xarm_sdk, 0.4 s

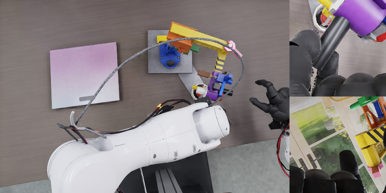R 383 -318 196, 44 88 -17, -88 39 -26, 41, tips 2 -115 199, 8 -171 195, -2 -123 118, 10 -123 107, 23 -120 99. L 348 -134 215, 54 27 -80, -36 -78 -51, 13, tips -15 129 193, -17 151 191, -27 122 117, -12 121 111, 6 120 104. Camera 347 50 1167, 8 -1 -100, -16 -99 0
right.set_servo_cartesian([383.2, -317.6, 195.9, -122.8, 72.3, -58.0])
right.set_gripper_position(375)
right.move_thumb(2.4, -115.1, 199.0)
right.move_index(8.3, -171.5, 195.1)
right.move_middle(-2.5, -122.6, 118.2)
right.move_ring(10.1, -123.0, 107.3)
right.move_little(23.4, -120.4, 98.9)
left.set_servo_cartesian([348.3, -133.7, 215.3, -147.7, -18.7, -36.4])
left.set_gripper_position(123)
left.move_thumb(-14.9, 129.1, 192.9)
left.move_index(-17.2, 151.3, 191.2)
left.move_middle(-27.4, 122.2, 116.5)
left.move_ring(-11.8, 120.6, 111.4)
left.move_little(6.1, 119.5, 103.6)

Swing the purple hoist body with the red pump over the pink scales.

right.set_servo_cartesian([378.1, -267.9, 204.1, -111.0, 69.8, -47.2])
right.set_gripper_position(392)
right.move_thumb(2.8, -115.0, 199.0)
right.move_index(8.5, -171.1, 194.9)
right.move_little(23.5, -120.3, 99.1)
left.set_servo_cartesian([348.3, -133.7, 215.3, -147.8, -18.6, -36.3])
left.set_gripper_position(0)
left.move_thumb(-15.6, 128.8, 193.2)
left.move_index(-17.4, 151.7, 191.5)
left.move_middle(-27.5, 122.3, 116.4)
